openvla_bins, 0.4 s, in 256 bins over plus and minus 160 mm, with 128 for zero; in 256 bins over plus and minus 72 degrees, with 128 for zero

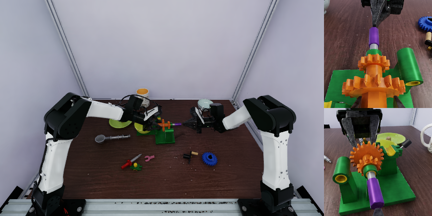R 127 90 797, -97 9 22, 12 -62 78, 0. L -13 96 786, 86 35 36, 7 63 -77, 33. Camera 665, 1 -77 -63

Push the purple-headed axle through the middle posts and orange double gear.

123 128 128 128 128 128 0 128 128 128 128 128 128 88
